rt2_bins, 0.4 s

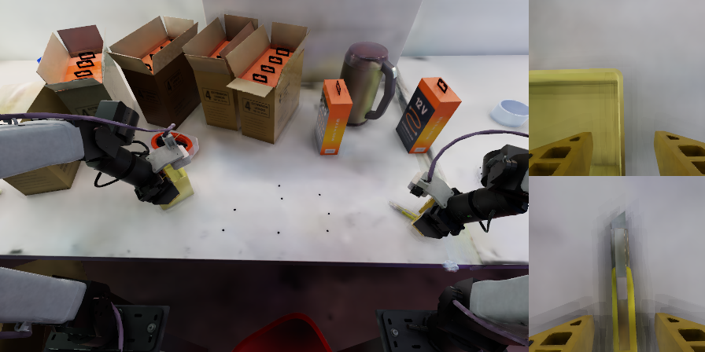R 233 -354 16, 29 31 -91, 74 -68 1, 40. L 282 241 67, 25 -34 -91, -80 -60 0, 41. Camera -63 1 546, 62 3 -78, 2 -100 -2

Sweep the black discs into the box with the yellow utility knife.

0 128 128 128 128 128 128 255 128 127 131 128 128 128 255
